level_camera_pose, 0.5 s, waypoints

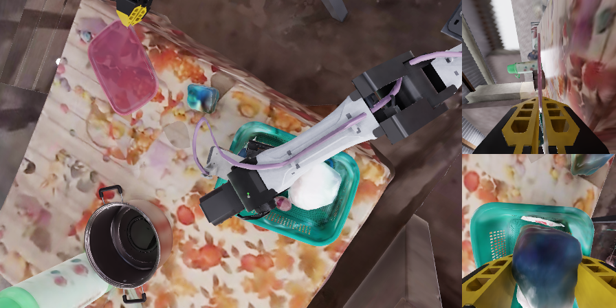R -271 801 -123, -35 94 2, 26 8 96, 63. L -603 824 213, -44 7 -90, 4 100 5, 2. Camera 696, -37 92 -11, 93 38 0
R432700219465594502526508596063 L349706303456507410504600505002

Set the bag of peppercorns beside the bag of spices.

R434695222466594502527507596052 L349706303456507410504600505000
